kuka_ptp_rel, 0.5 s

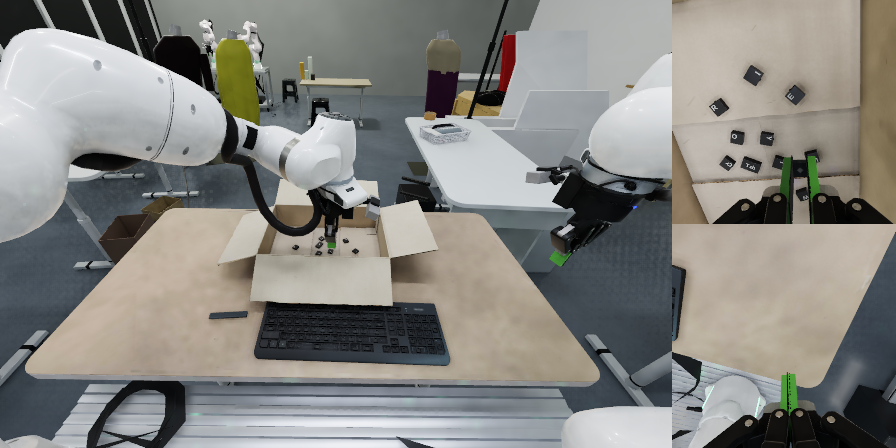R joints -1 -44 -9 -148 -6 104 -24, 314 -474 214, 0 0 -100, 34 -94 0, 0. L joints -31 22 -12 -99 7 121 52, 495 -17 87, 1 0 -100, -100 8 -1, 14. Camera -53 -23 574, 79 -1 -61, 0 -100 2

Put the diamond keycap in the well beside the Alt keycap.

R: GRIP(0.4)
L: PTP_REL {A1 -0.48, A2 -14.08, A3 -1.62, A4 -12.20, A5 -2.06, A6 -1.02, A7 -2.50}
L: GRIP(0.1)
